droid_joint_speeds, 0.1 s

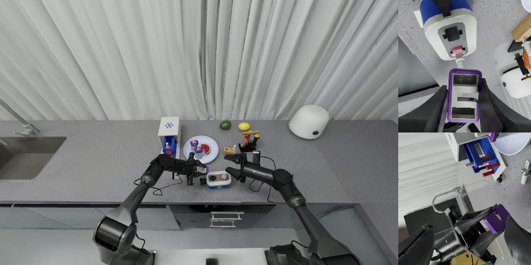R joints 6 71 -54 82 50 10, 306 -90 224, 50 83 -25, -34 -8 -94, 65. L joints -20 89 -77 -50 59 -82, 308 18 165, 15 -78 -61, 95 -6 31, 29. Camera -64 31 822, 69 0 -73, -2 -100 -2

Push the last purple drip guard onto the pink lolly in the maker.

[0.00, 0.00, 0.00, 0.00, 0.00, 0.00, 0.34, -0.01, 0.05, -0.02, -0.38, -0.02, -0.42, 1.00]
